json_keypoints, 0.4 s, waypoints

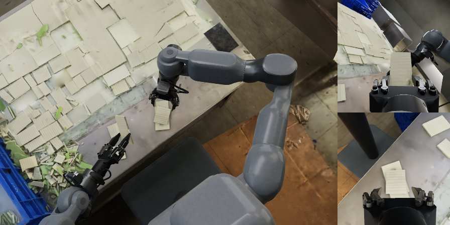R 408 -162 62, -22 26 -94, 76 65 0, 78. L 379 32 228, 38 -88 -29, -52 -46 72, 58. Camera 163 -12 1400, 16 -11 -98, -59 -81 0
{"right": {"points": [434.0, -193.1, 174.3, 370.6, -193.1, 61.3, 445.3, -130.0, 61.7]}, "left": {"points": [334.3, 137.2, 263.2, 359.2, 13.8, 255.6, 399.6, 49.7, 200.0]}}

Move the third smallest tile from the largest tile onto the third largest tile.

{"right": {"points": [418.9, -176.1, 131.3, 354.8, -176.5, 18.5, 430.3, -112.7, 18.7]}, "left": {"points": [334.4, 137.1, 263.3, 362.3, 16.3, 251.9, 396.8, 47.1, 204.2]}}
